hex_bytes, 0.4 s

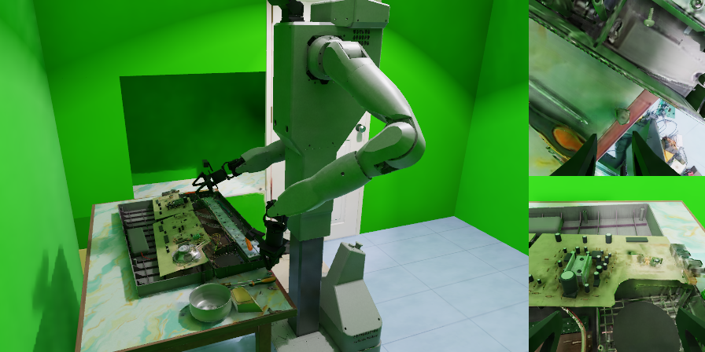R -315 675 1687, -88 38 -29, -32 -1 95, 89. L 21 750 1160, -11 99 3, 53 3 84, 28. Base. Camera 791, 0 34 94, 100 0 0

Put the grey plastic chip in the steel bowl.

8008008008008008000267AF88F8E47D27DE7DFB2A800800800
